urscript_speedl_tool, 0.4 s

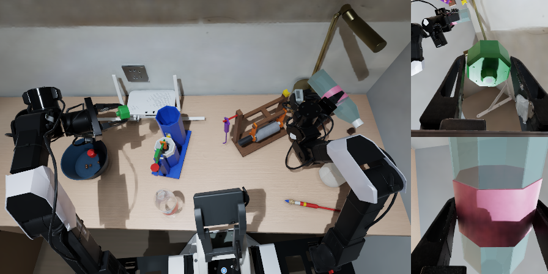R 369 632 452, 77 3 64, 10 -99 -7, 60. L -256 545 364, 84 33 43, -33 -33 89, 36. Camera 851, -4 88 46, 100 5 0

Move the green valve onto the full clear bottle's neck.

speedl(in_tool([-0.066, -0.031, 0.067, 0.06, -0.29, -0.72]), a=5) # right
rq_move(144) # right
speedl(in_tool([0.000, 0.000, 0.000, 0.00, 0.00, 0.00]), a=5) # left
rq_move(215) # left
